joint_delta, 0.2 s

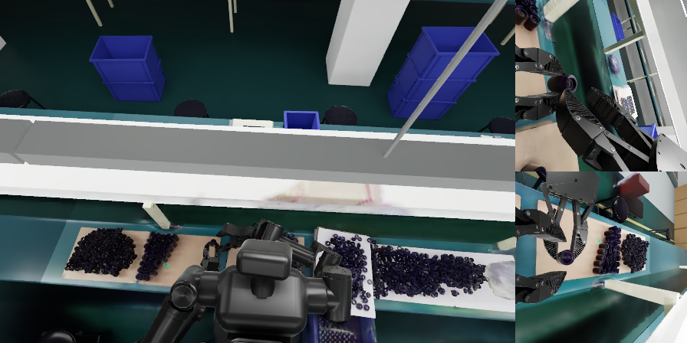R joints -29 -14 67 -114 -11 55 28, 264 219 222, -1 76 -64, 100 1 0, 49. L joints 55 27 -11 -124 2 0 30, 255 252 180, 91 10 -41, -1 -97 -25, 27. Camera -102 19 1545, 51 2 -86, 6 -100 1

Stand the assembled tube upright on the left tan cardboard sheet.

R502457479441487521511501 L508509537549542439479489
